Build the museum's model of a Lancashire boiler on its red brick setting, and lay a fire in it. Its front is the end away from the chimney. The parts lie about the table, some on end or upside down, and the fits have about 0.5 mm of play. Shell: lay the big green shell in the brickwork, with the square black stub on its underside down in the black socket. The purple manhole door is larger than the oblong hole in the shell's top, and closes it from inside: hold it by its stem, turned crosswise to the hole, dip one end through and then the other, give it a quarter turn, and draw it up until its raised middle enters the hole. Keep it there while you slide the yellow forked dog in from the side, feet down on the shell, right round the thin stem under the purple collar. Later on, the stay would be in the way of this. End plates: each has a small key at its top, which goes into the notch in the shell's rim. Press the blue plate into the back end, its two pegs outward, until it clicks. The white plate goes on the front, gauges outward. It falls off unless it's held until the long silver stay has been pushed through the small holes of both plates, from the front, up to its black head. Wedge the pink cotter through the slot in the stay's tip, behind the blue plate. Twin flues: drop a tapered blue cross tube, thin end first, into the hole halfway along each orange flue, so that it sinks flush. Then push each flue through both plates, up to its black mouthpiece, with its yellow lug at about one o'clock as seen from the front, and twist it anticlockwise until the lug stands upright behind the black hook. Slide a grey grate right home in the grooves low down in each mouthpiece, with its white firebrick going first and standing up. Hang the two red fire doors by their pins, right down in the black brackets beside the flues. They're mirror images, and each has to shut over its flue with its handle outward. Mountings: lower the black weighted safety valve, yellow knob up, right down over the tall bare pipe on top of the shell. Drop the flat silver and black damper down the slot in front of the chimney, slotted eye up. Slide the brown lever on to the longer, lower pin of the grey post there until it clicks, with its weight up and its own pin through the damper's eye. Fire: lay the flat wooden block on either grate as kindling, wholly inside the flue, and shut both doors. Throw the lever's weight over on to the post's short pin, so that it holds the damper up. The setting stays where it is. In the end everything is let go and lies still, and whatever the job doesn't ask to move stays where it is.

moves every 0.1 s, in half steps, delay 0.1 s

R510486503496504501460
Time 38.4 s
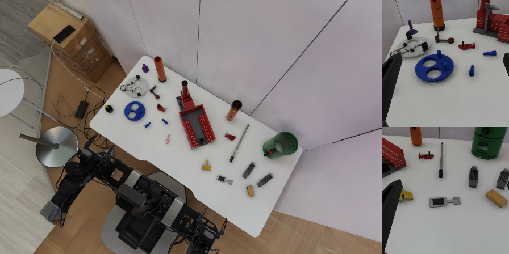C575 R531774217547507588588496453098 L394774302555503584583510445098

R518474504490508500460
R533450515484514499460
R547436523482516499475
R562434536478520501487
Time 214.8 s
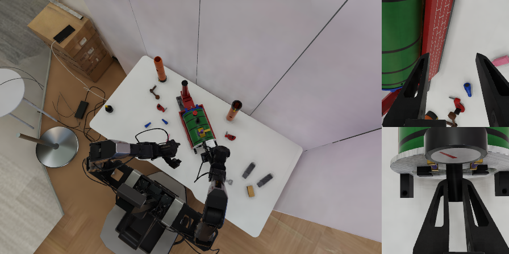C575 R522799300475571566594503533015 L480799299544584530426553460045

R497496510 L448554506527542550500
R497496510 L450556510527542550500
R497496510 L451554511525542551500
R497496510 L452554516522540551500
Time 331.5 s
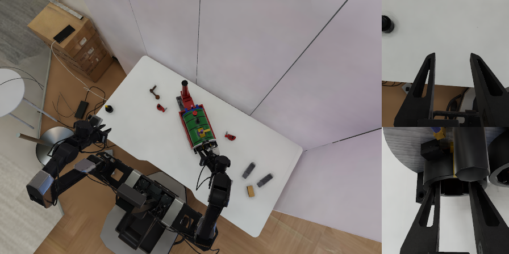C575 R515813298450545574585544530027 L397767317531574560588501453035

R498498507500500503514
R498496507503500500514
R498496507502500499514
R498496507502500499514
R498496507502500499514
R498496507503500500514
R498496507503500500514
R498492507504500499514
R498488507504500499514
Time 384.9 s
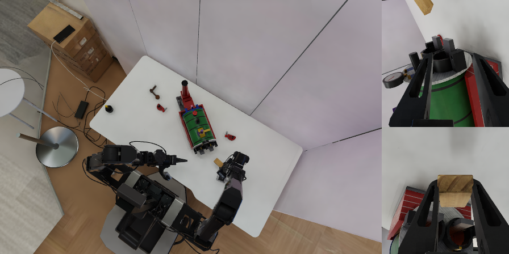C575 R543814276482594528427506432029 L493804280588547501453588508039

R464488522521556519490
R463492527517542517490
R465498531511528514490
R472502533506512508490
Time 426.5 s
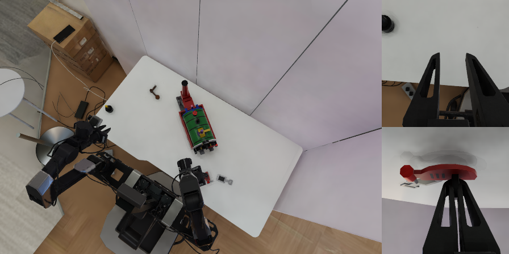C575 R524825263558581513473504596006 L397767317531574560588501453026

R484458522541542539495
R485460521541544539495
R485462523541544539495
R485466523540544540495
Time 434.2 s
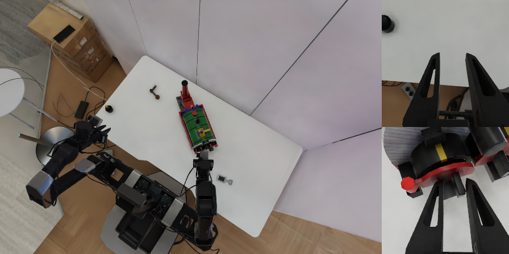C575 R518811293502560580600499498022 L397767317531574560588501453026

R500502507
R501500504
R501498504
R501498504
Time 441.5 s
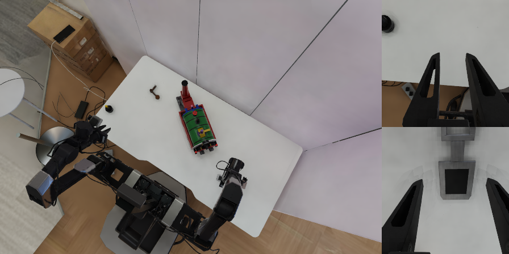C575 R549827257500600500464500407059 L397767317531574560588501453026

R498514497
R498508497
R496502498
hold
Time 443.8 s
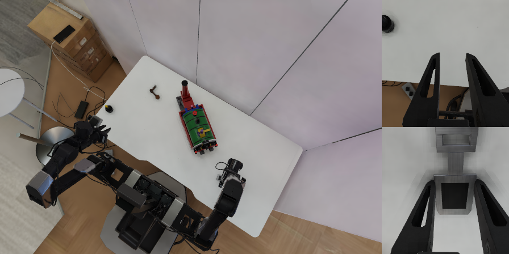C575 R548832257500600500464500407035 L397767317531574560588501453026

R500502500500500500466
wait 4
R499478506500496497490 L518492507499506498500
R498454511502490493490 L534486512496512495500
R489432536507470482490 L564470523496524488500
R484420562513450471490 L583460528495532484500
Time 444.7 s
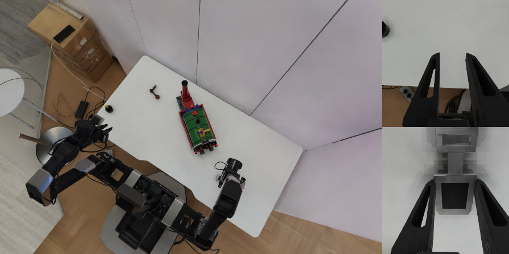C575 R548828257503600499469500405035 L401766318536574557586498449026

R468420571515440467490 L599452529495538479500
R459424570515440467490 L606450529493540478500
R451424566515442467490 L609450526496542478500
R446422565515444467490 L611452525496542478500
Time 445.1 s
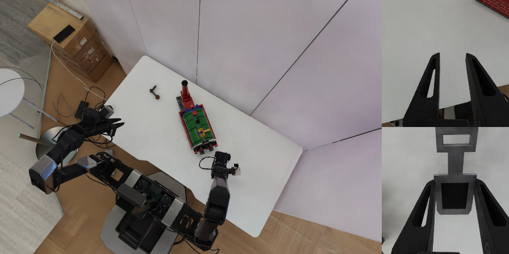C575 R542815269523597512510510401035 L420756323560568542568483429026

R438418561516444468490 L610454518495544476500
R433416557516446468490 L609456516497544475500
R428414553518448467490 L611462512497544475500
R422414553519448469490 L613466508497546475500
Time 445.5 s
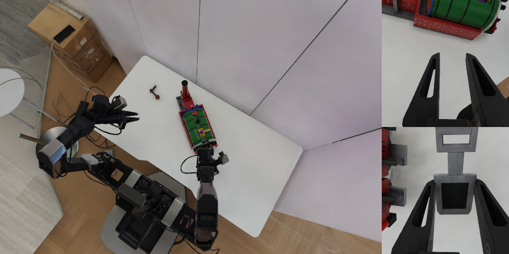C575 R531801280536588531548510413035 L441747325581556518540472413026

R416414555521448472490 L608474502496544478500
R414414556524448475490 L606480499496542478500
R413424564525448479490 L581490495498530484500
R412432570524450482490 L556498496498518491500
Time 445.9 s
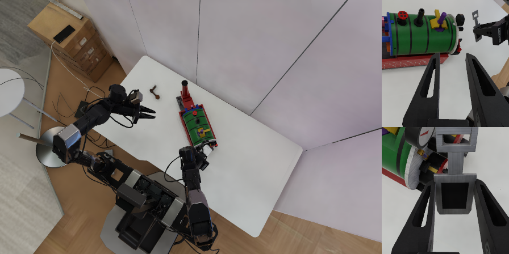C575 R515787290537575554578507438035 L461741325590542492508466406026

R414434576527450485490 L529500496498508497500
R417434579528450487490 L515496497
R419430575531454487490 L506498498
R419428572534454485490
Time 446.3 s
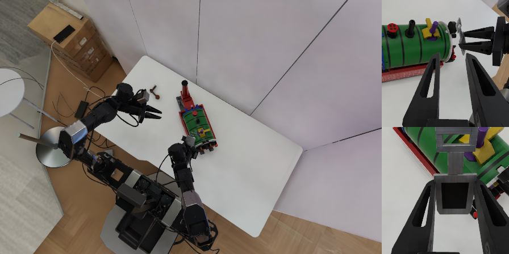C575 R499774305521561577595504470035 L466741324591540487502465406026

R420426564534456482490
R426424555534462482490
R446440538526474488490
R465456523518484494490
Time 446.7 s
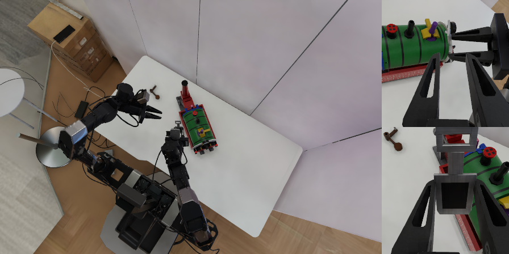C575 R485762317503541591600494499035 L467741324591540487502465406026

R484474512509492496490
R492482506506496498490
R496486501
R497488500
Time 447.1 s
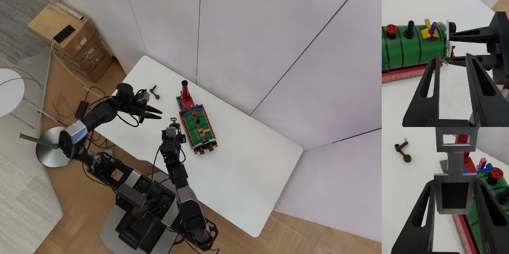C575 R482758319500536593600491504035 L467741324591540487502465406026

R497490500
R498490501
R500490500
R500492500
hold
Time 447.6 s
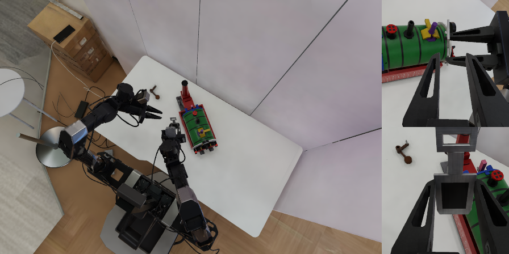C575 R481758319499536593600491504035 L467741324591540487502465406026

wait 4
L519512499
L533522498
L530524497
L525524497
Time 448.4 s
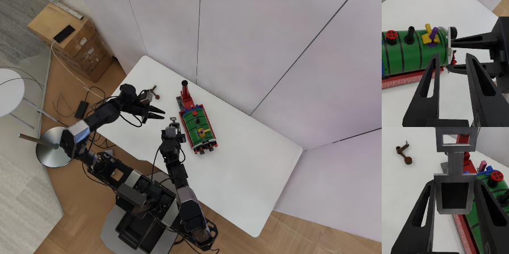C575 R481758319499535594600491504035 L471742324591539487501466406026

L525516497
L522516493
L519516496
L512512496
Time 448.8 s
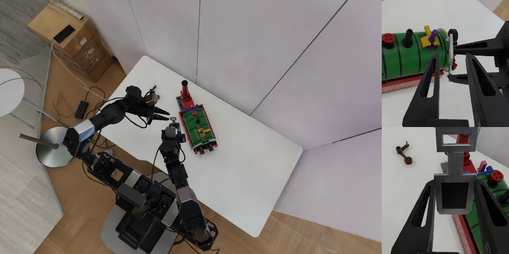C575 R481757319499535594600491504035 L475744323591539487501466406026

L512510499
L512508499
L513508498
L513508498
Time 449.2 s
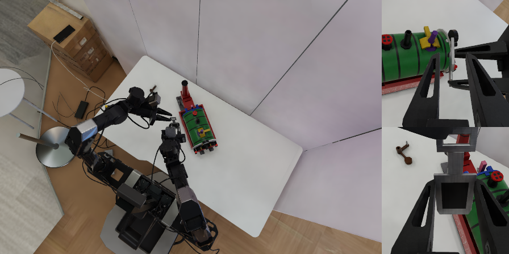C575 R481757319499535594600491504035 L478746323591539487502465406026

L509504498
L503502500
hold
hold
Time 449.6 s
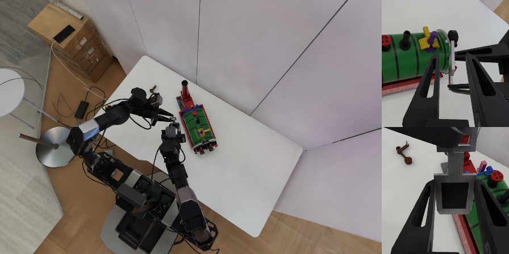C575 R481757319499535594600491504035 L479746323591540487501465406026

L500500500500500500474
L501500502502500499474
L501500502502500499486
L500500500
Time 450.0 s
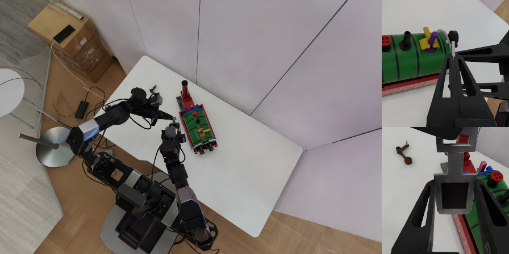C575 R481757319499535594600491504035 L479746323591539487501465406003

hold
hold
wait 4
R499502498500500500514
R497502500500500500514
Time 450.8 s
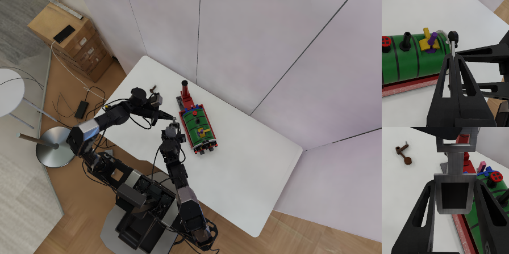C575 R482757319499535594600491504035 L479746323591539487501465406003

R497502500500500500512
R500502500
hold
hold
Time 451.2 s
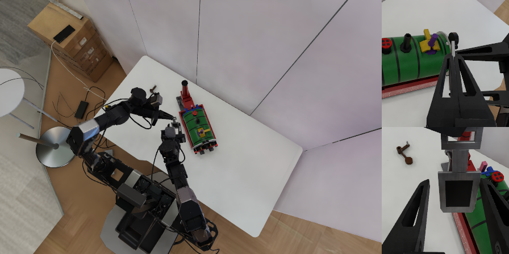C575 R481757319499535594599491505047 L480746323591539487501466406003

R502498499
R503494498
R503488483
R502482469501500502500
R503482463
R501486464
R501496477
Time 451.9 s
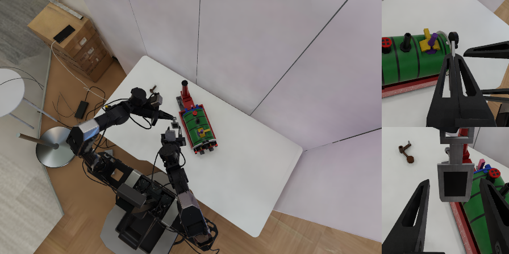C575 R481754314498535594600491505047 L479746323591539487501466406003

R497504490
R499506498
R499506498
hold
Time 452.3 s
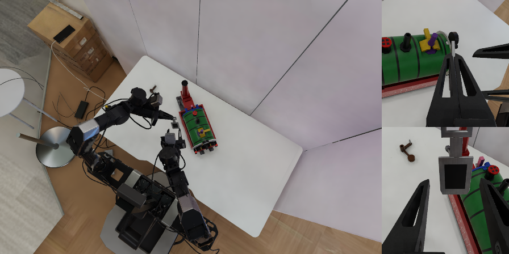C575 R481754312498534594600492505047 L479746323591539487501466406003

hold
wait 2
R498492497500500493500 L507508520503496500498
R494482492502498486500 L516516538506494501498
R482506523505494469500 L531532569512488503498
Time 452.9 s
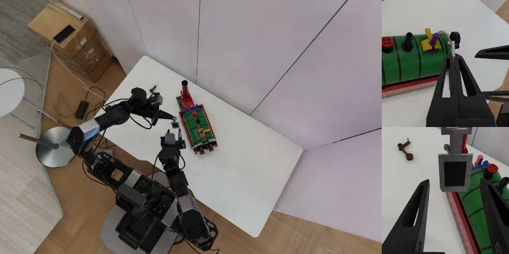C575 R481754311500535594599489504047 L480747324591539488502466406003

R476534555508494454500 L540542595518482504498
R471568576504494445500 L542554611519480506498
R468586578502494442500 L541564616519480506498
R470584574504494442500 L535572615519480506498
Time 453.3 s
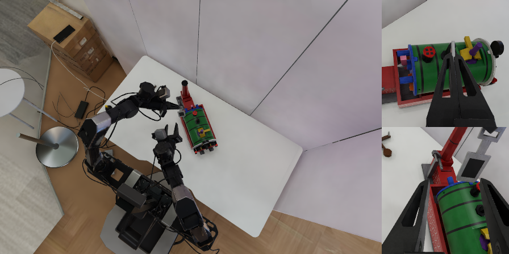C575 R477760321507529595590456507047 L487755341590543504514478403003

R471584569504496442500 L532578611519482509498
R474594559502498442500 L524588599517482510498
R475598553502498442500 L519596593514484509498
R479604543500498443500 L509610573511488512498
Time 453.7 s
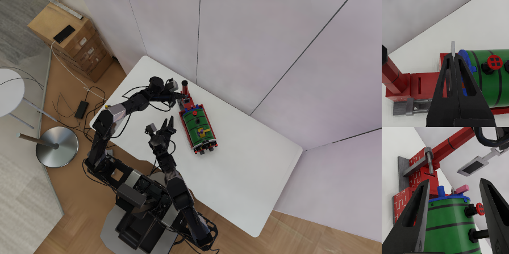C575 R472776334516522596563423507047 L493770362586546521527492404003

R485608536497500442500 L504618562510490510498
R487610527495500446500 L500596537505492506498
R490608520496502448500 L499574518500496507498
R494584512496502461500 L499542508
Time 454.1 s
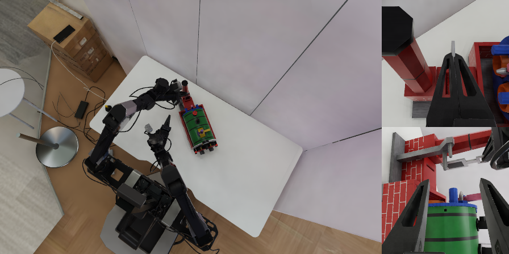C575 R470796340524516596527404509047 L494790372582550529534500406003

R496560505497500475500 L501512504
R497520502501500487500
R498492504
R498488504
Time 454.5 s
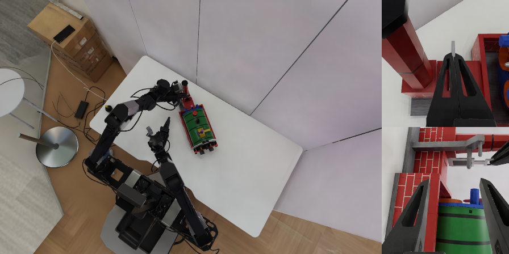C575 R470807341527514595511401511047 L494793372581551529534500406003

R500492503
R500494503
R500494503
R501494502
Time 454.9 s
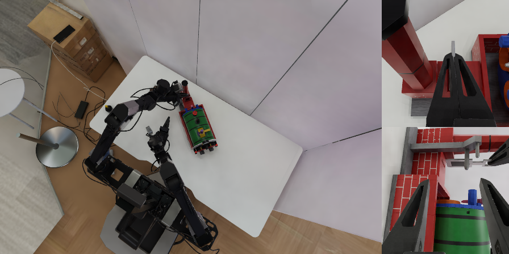C575 R469806341527513595511401511047 L494793372581551529534500406003

R500498500
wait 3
L501504502
L501508502
L501512502
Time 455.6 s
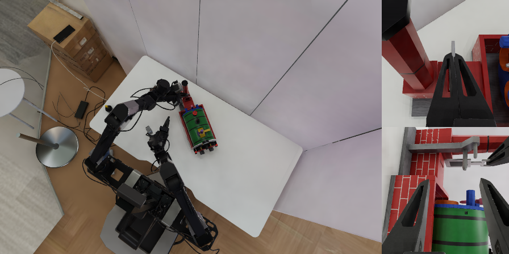C575 R469806341527513596511401510047 L494793372581551529534500406003

L501514502
L501516502
L500516500
L499514498
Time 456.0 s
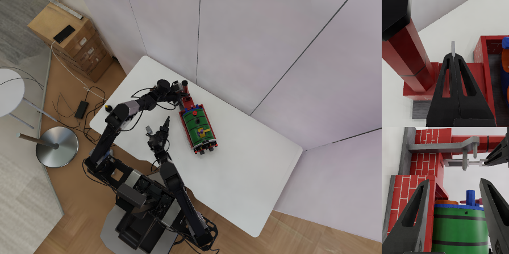C575 R469806341527513596511401510047 L495794373581550529534501406003

L499514498
L499516498
L499520498
L499520498
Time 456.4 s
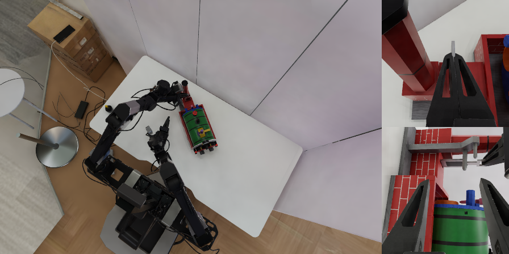C575 R469806341527513596511401510047 L495795373582549530534501406003

L499526498
L497532500
L496532498
L500500500500500500498
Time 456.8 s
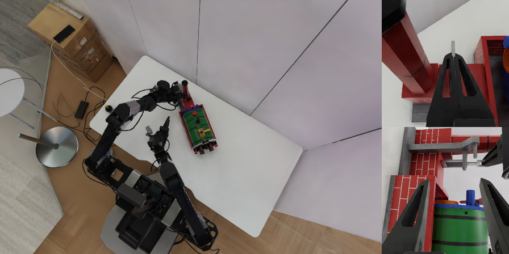C575 R469806341527513596511401510047 L495795373583548530533501406003

hold
hold
L500504500
L500502500
L500498500
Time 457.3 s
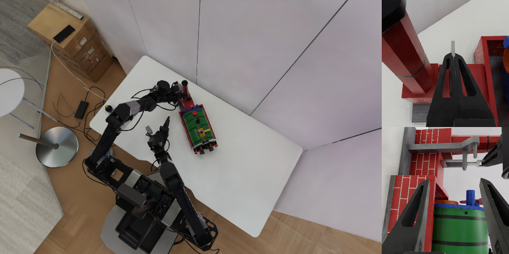C575 R469806341527513596511401510047 L495795373583548530533501406003

L499490498
L498480497
L496474495
L498466497500500500498
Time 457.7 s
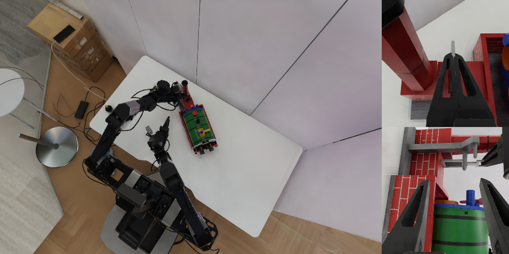C575 R469806341527513596511401510047 L495795372582550529533501406003

L499478498
L502494499
L502510499500500500498
L502514499
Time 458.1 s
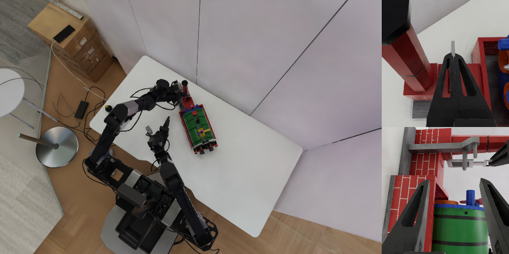C575 R469806341527513596511401510047 L494792372582549529533501406003

L502512499
L500512497
L500508497
L500504497
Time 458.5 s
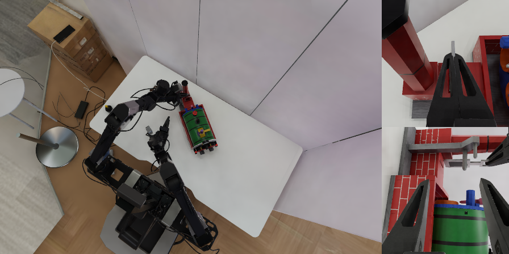C575 R469806341527513596511401510047 L494793372582550529533501406003

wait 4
L500502500
L501504502
L501508502
L501508502
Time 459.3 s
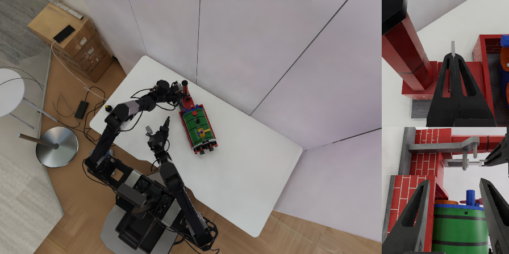C575 R469806341527513596511401510047 L494794372582549529533501406003

L501508502
L502508499
L500510500
L499510498
